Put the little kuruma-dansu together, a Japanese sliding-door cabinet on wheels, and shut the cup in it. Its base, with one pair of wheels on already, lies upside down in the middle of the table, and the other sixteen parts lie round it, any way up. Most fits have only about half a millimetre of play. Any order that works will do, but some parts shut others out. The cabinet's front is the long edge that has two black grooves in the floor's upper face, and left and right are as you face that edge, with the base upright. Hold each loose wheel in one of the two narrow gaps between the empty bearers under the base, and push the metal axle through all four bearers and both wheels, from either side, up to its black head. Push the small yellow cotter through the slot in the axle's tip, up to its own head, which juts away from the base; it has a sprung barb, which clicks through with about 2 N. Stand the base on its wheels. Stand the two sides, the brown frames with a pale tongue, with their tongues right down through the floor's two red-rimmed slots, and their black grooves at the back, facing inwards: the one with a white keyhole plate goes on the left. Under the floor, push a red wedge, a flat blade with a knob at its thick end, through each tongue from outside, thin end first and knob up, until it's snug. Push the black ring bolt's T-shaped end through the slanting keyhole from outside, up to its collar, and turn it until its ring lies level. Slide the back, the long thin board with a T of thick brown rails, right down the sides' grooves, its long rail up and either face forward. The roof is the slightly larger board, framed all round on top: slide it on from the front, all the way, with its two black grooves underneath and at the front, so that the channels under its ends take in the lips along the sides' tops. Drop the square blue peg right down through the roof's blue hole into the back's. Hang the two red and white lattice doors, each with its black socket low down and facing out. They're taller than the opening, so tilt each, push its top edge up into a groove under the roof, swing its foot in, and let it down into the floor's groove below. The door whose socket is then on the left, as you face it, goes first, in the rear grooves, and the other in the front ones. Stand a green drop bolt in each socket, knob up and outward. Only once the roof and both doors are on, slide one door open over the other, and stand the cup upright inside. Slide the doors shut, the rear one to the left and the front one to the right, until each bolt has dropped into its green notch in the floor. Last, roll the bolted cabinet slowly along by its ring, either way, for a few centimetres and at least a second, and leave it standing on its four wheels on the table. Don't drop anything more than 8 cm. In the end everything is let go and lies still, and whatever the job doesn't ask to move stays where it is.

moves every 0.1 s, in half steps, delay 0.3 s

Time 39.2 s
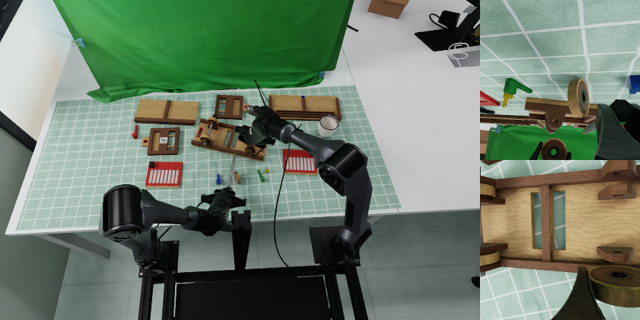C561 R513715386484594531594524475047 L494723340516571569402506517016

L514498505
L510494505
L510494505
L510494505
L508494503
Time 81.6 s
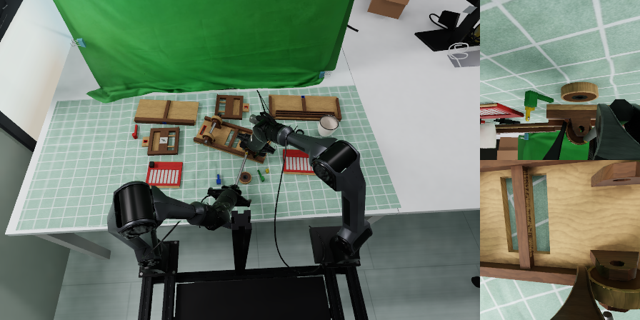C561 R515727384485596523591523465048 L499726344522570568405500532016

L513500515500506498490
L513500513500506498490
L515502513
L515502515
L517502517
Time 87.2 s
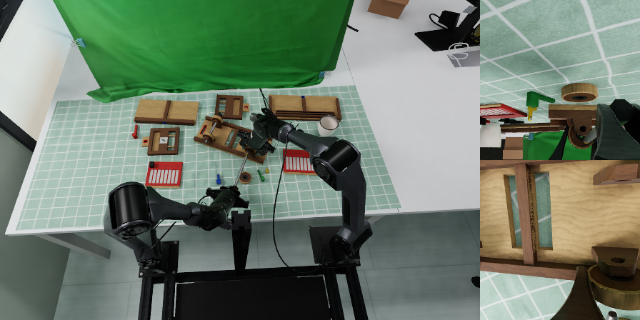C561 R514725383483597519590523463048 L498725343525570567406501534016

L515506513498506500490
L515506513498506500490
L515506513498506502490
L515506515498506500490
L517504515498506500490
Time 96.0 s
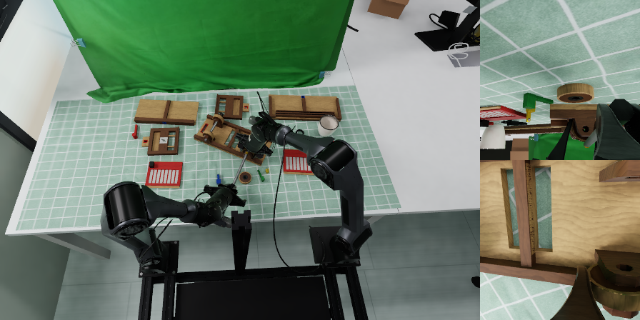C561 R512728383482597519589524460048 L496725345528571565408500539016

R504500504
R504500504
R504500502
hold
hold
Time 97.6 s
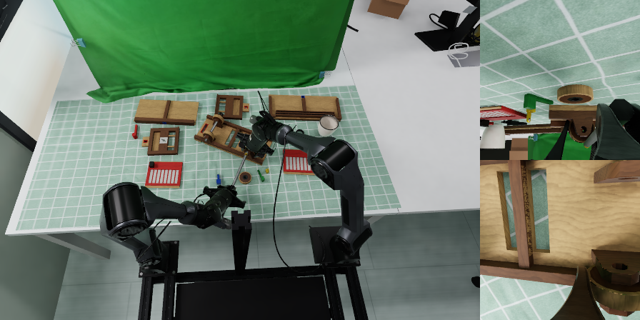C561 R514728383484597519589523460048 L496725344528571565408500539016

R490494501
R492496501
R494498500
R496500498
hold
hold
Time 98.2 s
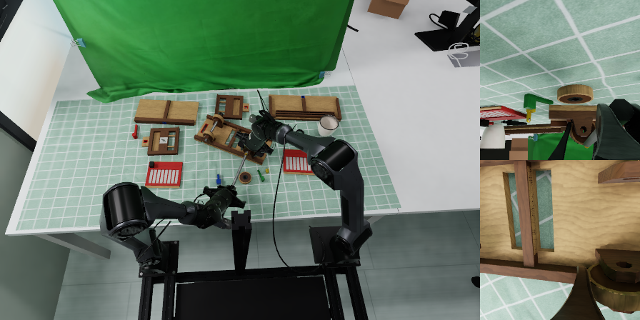C561 R513727384483597519589524460048 L496725344528571565408500539016

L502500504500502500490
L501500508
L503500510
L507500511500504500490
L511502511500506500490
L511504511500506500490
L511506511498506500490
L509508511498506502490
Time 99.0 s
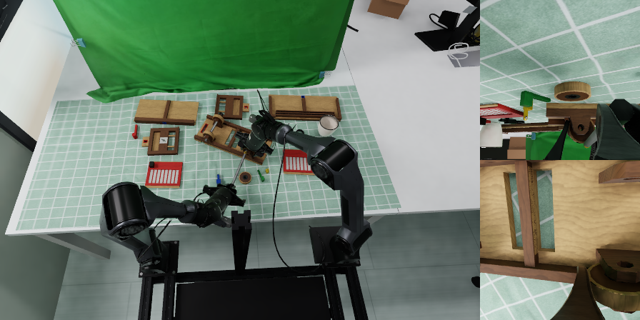C561 R513727384483597519589524460048 L496725345527570566408500538016

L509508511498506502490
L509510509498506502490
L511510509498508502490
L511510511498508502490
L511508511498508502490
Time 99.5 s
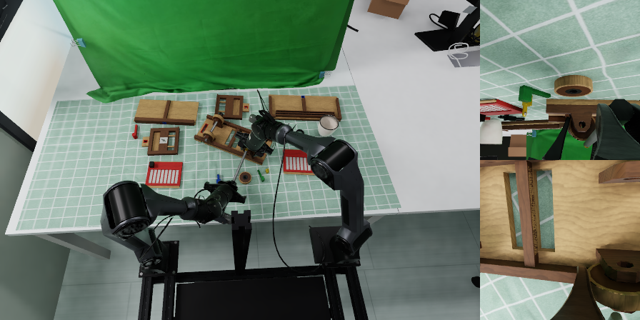C561 R513727384483597519589524460048 L497724348528570566408501538016

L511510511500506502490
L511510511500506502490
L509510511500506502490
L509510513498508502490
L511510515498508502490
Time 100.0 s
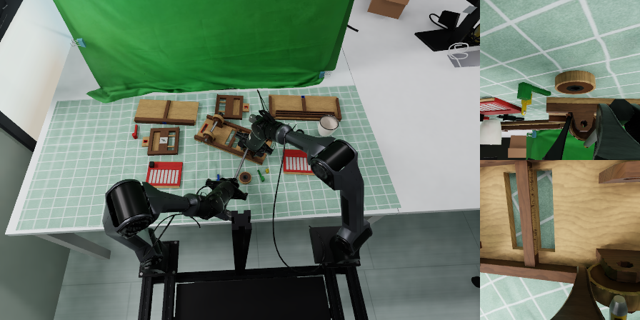C561 R513727384483597519588524460048 L498724350528570566408501539016

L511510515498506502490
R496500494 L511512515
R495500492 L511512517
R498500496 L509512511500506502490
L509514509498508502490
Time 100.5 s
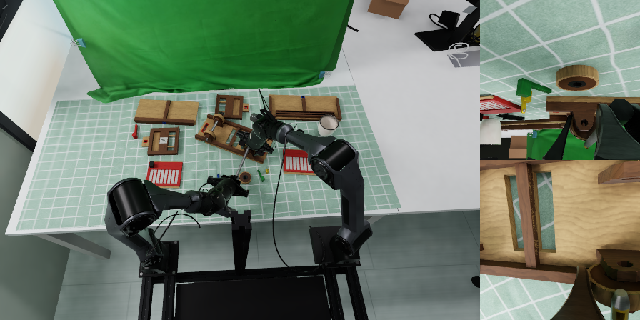C561 R513727384483596520588524460048 L500724354528570566408501539016

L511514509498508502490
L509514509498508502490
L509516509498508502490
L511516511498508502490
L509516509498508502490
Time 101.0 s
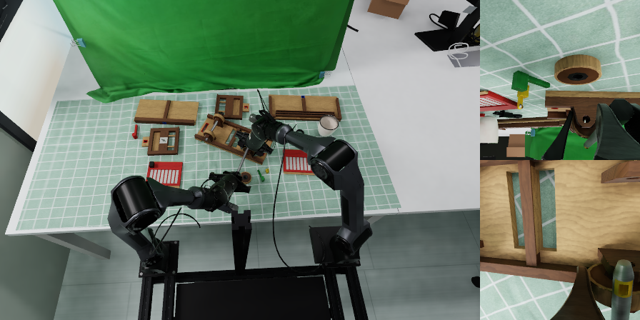C561 R513727384483596520588524460048 L501723357528570566408501538016

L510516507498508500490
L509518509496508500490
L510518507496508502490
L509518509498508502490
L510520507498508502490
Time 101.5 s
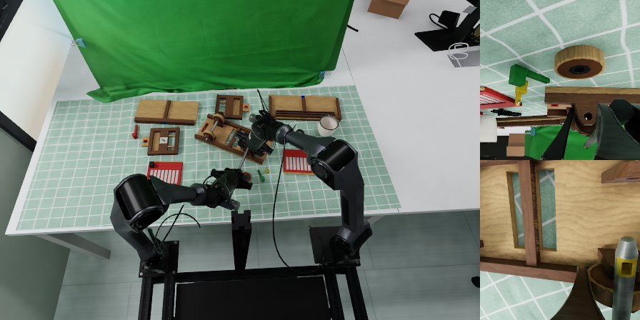C561 R513727384483596520588524460048 L502723360528569566408501538016

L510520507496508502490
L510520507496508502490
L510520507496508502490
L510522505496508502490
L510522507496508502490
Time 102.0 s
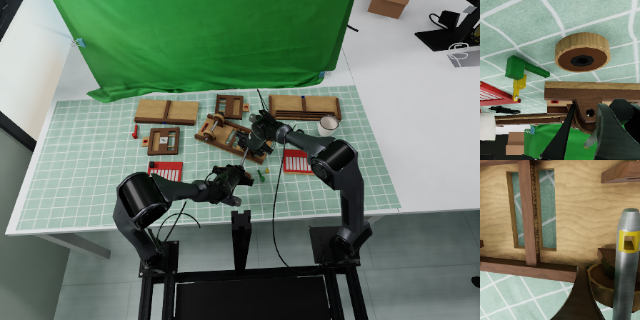C561 R513727384483596520588524460048 L504723363528569567408501538016

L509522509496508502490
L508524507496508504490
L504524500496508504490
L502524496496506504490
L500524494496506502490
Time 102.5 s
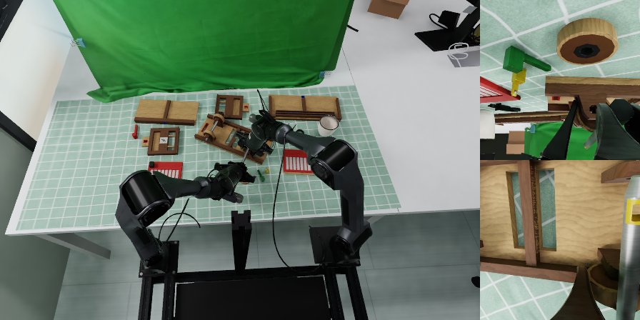C561 R513727384483596520588524460048 L505722366529569567408501539016

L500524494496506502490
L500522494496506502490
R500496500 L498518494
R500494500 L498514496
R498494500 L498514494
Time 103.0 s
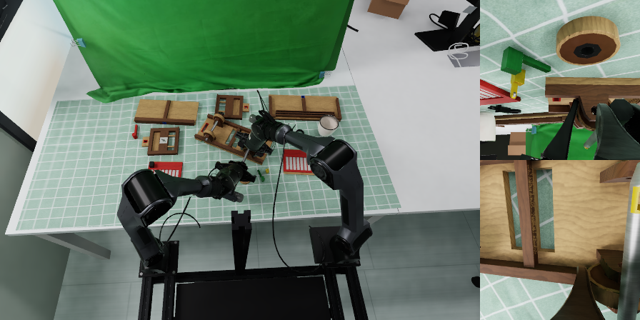C561 R513728384483597519588523459048 L505723366529569567408500540016

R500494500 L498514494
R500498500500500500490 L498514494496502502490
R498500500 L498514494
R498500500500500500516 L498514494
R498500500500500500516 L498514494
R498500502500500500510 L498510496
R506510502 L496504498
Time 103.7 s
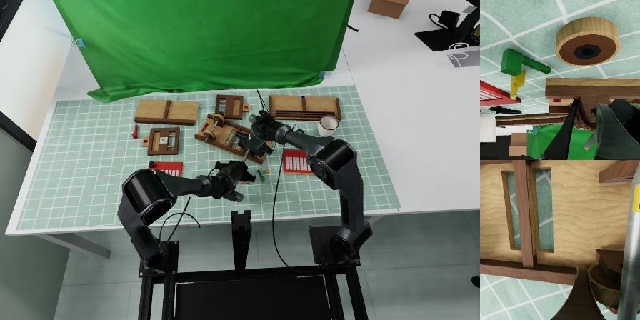C561 R513728384483597519588523459053 L505724366529569566408500540016

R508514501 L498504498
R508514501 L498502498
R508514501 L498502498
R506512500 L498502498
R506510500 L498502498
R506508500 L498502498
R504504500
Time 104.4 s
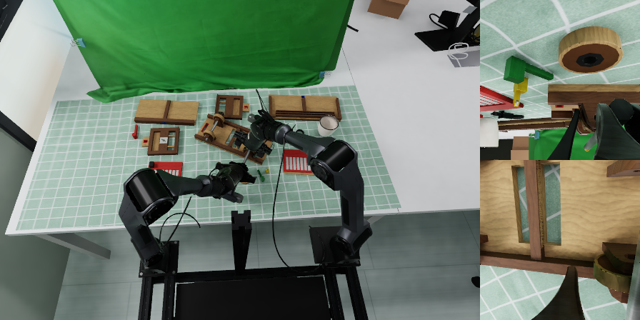C561 R511726383482596519588525460062 L506725365529570565409500541016

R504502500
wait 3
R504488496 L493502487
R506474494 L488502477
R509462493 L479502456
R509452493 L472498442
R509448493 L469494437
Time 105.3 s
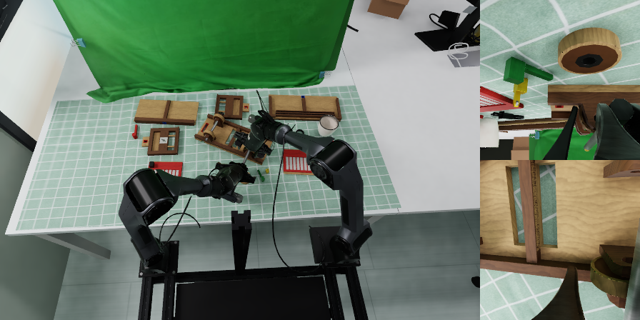C561 R512727383483597519588524459062 L505725364529571564409500542016

R506446494 L468486441504496496490
R502460498 L482480469508494495490
R502460500 L488474477509494493490
R500460500 L492470479509494491490
R500458500506500504500 L492468477511494491490
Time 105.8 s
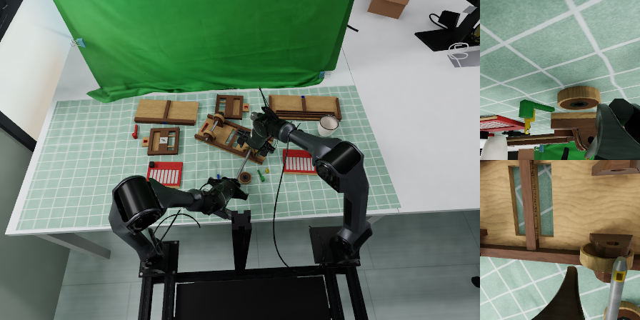C561 R514721381484597518588522459062 L498729350528574561410498544016

R498464504506500504500 L499468490511494491490
R498474504 L500466496511494491490
R498482504 L500466498511494491490
R498482504 L500468498511494493490
R498484504 L502470500509494493490
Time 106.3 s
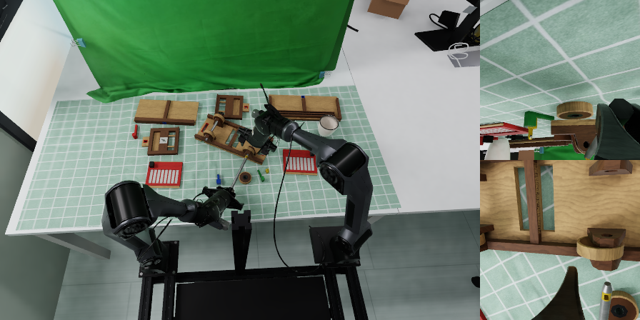C561 R515716380483597518588523459062 L494729343528574561410498543016

R498482506 L504470500509494493490
R498486506 L504470500509496493490
R498490504 L502468500511496493490
R498494502 L504470502511496493490
L507470509511496493490
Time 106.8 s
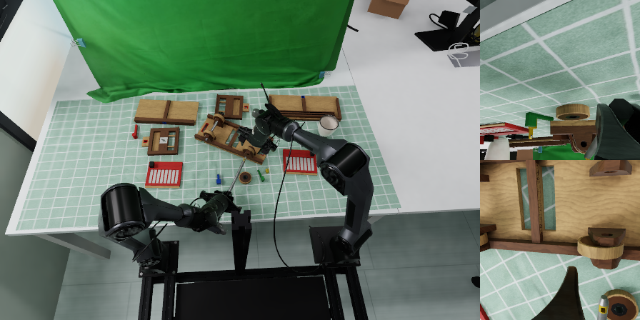C561 R515715380482597519588524459062 L493729339527574561409498542016

L509470513509496493490
L511470515509496491490
L511470515509496491490
L511470515509496493490
L511476513509496493490
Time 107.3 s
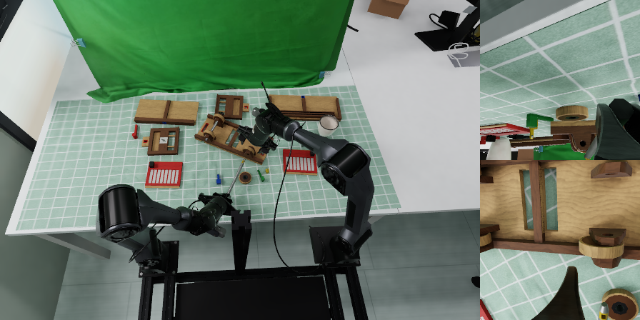C561 R515714381482597519588524459062 L492729337527574562410498543016

L509482509506498494490
L508490505
L506494502
L506496502
L504498500
